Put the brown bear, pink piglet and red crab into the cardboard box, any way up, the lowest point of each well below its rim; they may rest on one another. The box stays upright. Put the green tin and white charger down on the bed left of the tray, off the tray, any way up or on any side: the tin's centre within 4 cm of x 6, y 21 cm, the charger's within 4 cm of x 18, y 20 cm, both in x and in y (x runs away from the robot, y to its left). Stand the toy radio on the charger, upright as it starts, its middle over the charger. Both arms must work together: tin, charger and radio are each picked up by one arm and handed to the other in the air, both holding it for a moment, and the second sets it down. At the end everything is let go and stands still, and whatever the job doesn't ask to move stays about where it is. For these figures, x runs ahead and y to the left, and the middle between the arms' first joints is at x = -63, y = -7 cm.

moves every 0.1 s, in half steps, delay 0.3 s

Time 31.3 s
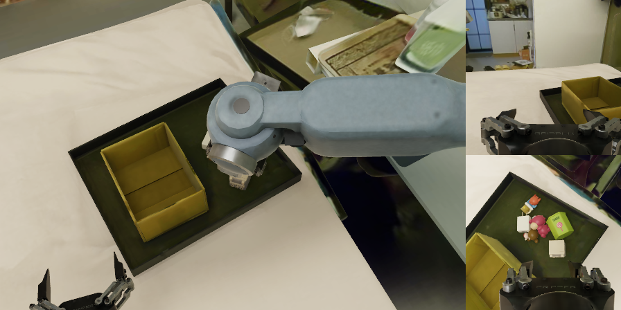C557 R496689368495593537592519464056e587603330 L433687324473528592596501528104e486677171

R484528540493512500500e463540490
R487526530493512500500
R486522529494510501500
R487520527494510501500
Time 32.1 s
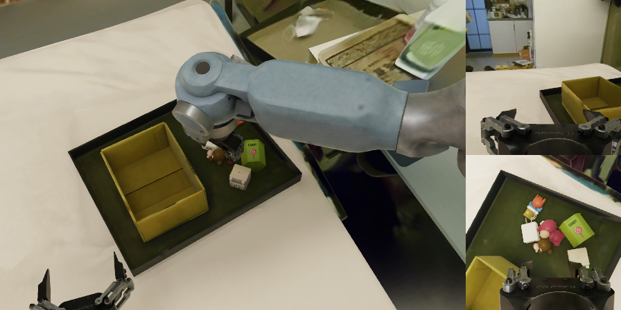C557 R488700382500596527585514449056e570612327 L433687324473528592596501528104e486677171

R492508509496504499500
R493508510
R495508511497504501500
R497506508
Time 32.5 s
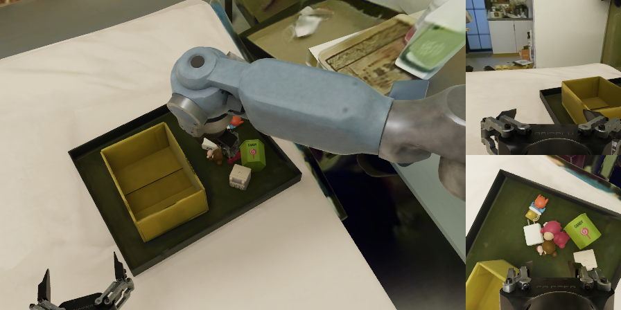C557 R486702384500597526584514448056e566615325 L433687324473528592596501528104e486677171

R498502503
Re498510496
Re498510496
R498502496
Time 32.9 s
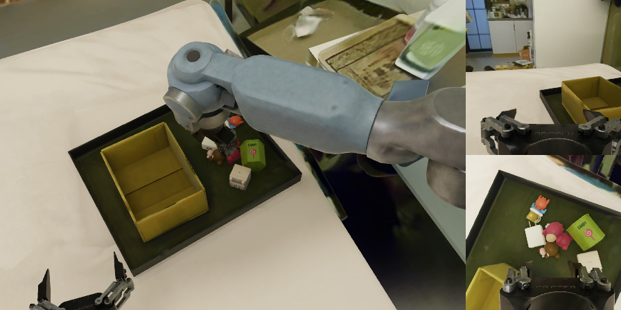C557 R486703386501597524583513446056e563616324 L433687324473528592596501528104e486677171

hold
hold
R505526511493508510500
R512550522487514520500
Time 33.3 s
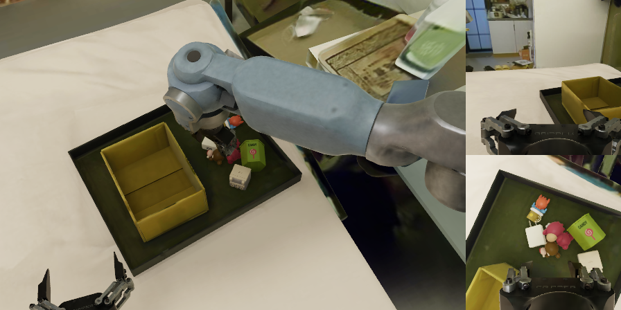C557 R485703386500597524583513446056e563617324 L433687324473528592596501528104e486677171

R519562526490512512500
R513560523498506503500
R495546508e473530482
R499534504e478526483
R499518502
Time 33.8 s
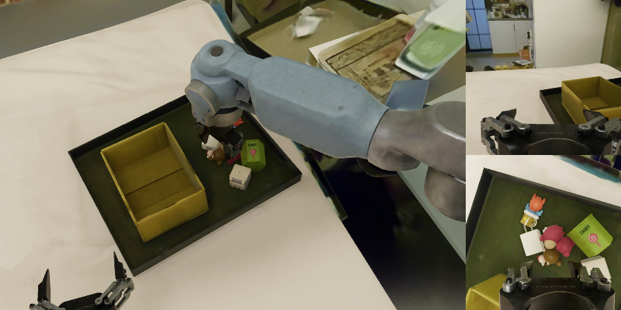C557 R487712389493598519578517440056e564621323 L433687324473528592596501528104e486677171

R499504502
R499498502500500500460
R499498502500500500460
R499498502500500500460
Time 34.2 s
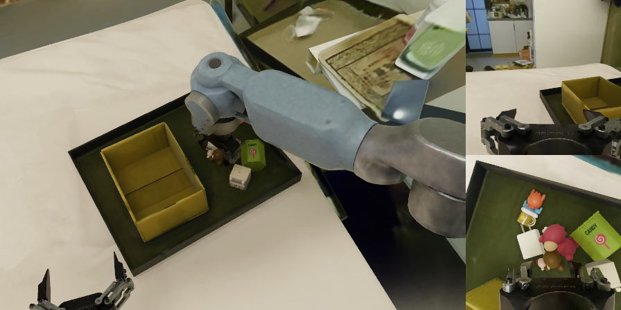C557 R486718390493598519578517440056e560625320 L433687324473528592596501528104e486677171

R499498502500500500469
R499498502500500500469
R499498502500500500469
R498480499
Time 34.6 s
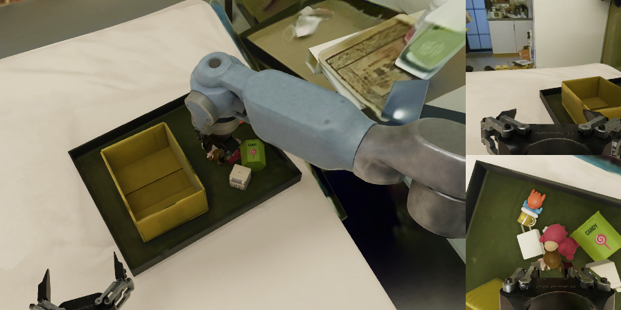C557 R486718390493598518578517440032e560625320 L433687324473528592596501528104e486677171

R498462499
R496436499
R494422498
R482422495506488499490
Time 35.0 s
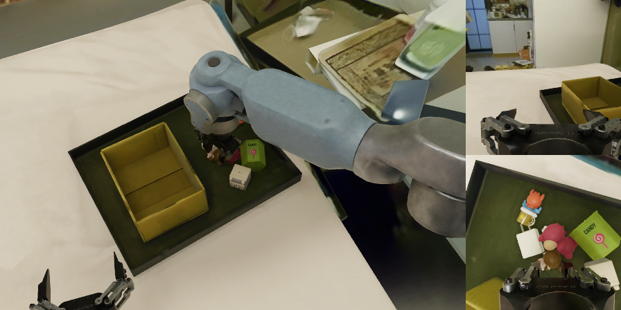C557 R486715389494598518578516440032e561624321 L433687324473528592596501528104e486677171

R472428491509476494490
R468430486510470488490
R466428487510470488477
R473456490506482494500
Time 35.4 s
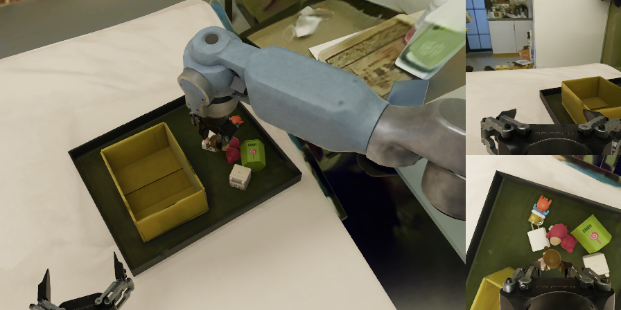C557 R485703389494598520581516444028e563619323 L433687324473528592596501528104e486677171

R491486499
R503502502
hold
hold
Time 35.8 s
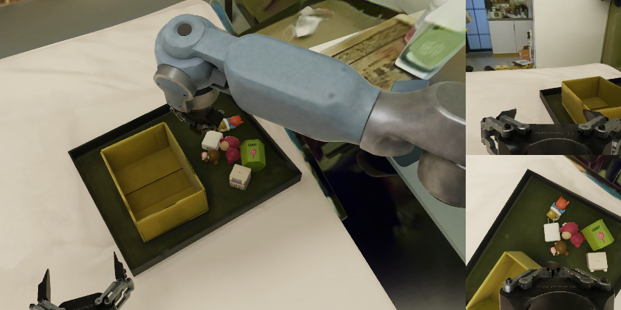C557 R479692386496597524590514458000e561614324 L433687324473528592596501528104e486677171

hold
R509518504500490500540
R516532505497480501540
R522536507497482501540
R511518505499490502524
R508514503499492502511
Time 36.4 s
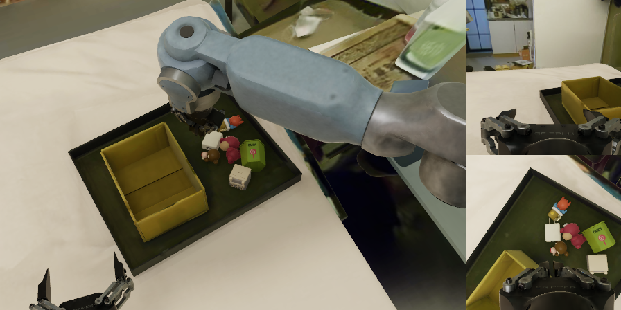C557 R480694387495597523592513463018e562614324 L433687324473528592596501528104e486677171

R506516502499492502500
R511518502498492499500
R508514503498494499500
R507512504499494502500
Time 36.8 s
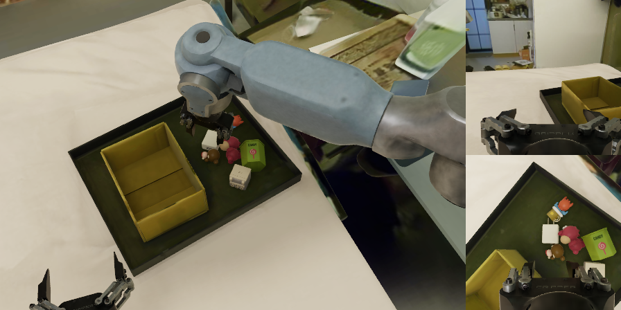C557 R483699388493597521595514471050e565616325 L433687324473528592596501528104e486677171

R508514503499494502500
R509514504500494500500
R503510502
R503504502
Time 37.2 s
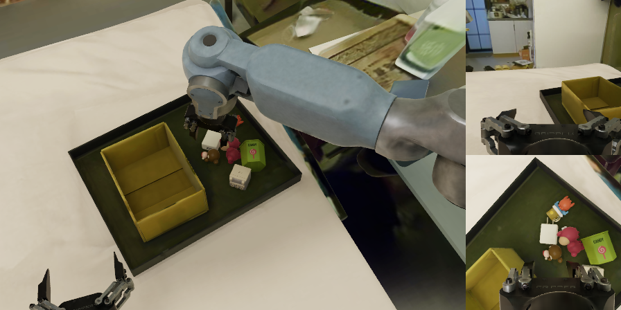C557 R484702388491598520596513476050e566617325 L433687324473528592596501528104e486677171

R503502502e502490504
hold
R504496505
R502496504
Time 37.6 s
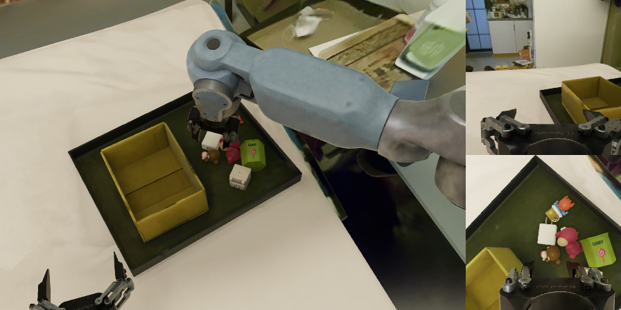C557 R485704388491598519597513478050e567617325 L433687324473528592596501528104e486677171

hold
hold
hold
hold
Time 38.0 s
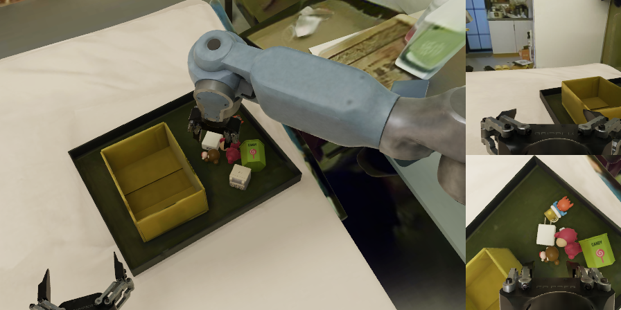C557 R485703388491598520597513478050e567617325 L433687324473528592596501528104e486677171

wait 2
R496528507
R492558512
R497572508
R499564509
R501546510
R503536507
R503520502
